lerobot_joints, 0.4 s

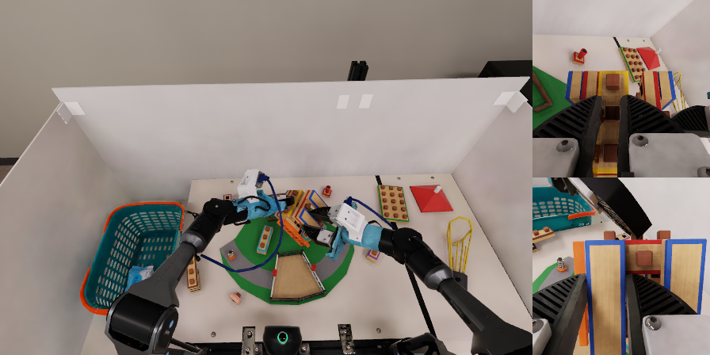R joints 13 70 -44 80 39 -104, 299 -50 234, 50 77 -40, 86 -49 13, 31. L joints -20 88 -64 -73 38 45, 367 10 244, 46 -78 -42, -47 -62 63, 13. Camera -80 70 905, 63 0 -78, -2 -100 -1
{"right_j1.pos": 13.0, "right_j2.pos": 70.1, "right_j3.pos": -43.6, "right_j4.pos": 79.8, "right_j5.pos": 38.8, "right_j6.pos": -104.4, "right_grip.pos": 34, "left_j1.pos": -20.1, "left_j2.pos": 87.8, "left_j3.pos": -64.3, "left_j4.pos": -73.0, "left_j5.pos": 37.5, "left_j6.pos": 45.0, "left_grip.pos": 14}

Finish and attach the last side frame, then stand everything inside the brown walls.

{"right_j1.pos": 13.2, "right_j2.pos": 70.6, "right_j3.pos": -43.9, "right_j4.pos": 80.2, "right_j5.pos": 38.6, "right_j6.pos": -104.9, "right_grip.pos": 0, "left_j1.pos": -20.1, "left_j2.pos": 87.8, "left_j3.pos": -64.3, "left_j4.pos": -73.0, "left_j5.pos": 37.5, "left_j6.pos": 45.0, "left_grip.pos": 0}
